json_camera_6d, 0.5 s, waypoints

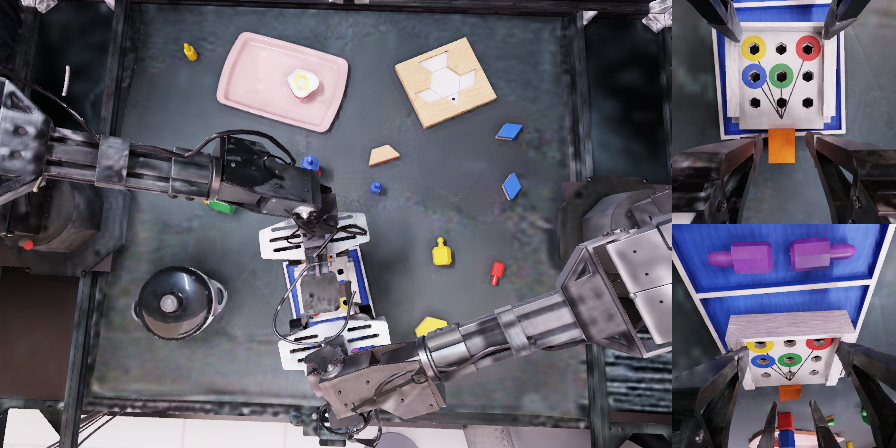R -8 143 651, -6 -10 99, -98 17 -4, 68. L -26 50 657, 4 41 91, -99 17 -3, 37. Camera 708, 0 -15 -99
{"right": {"position": [-0.008, 0.143, 0.651], "rotation": [0.163, 0.981, 0.108, -0.985, 0.169, -0.044], "gripper": 0.068}, "left": {"position": [-0.026, 0.050, 0.657], "rotation": [0.166, 0.897, -0.409, -0.985, 0.167, -0.035], "gripper": 0.037}}

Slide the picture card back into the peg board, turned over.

{"right": {"position": [-0.007, 0.144, 0.627], "rotation": [0.170, 0.979, 0.109, -0.984, 0.174, -0.025], "gripper": 0.068}, "left": {"position": [0.013, -0.016, 0.634], "rotation": [0.359, 0.785, -0.505, -0.914, 0.405, -0.019], "gripper": 0.037}}
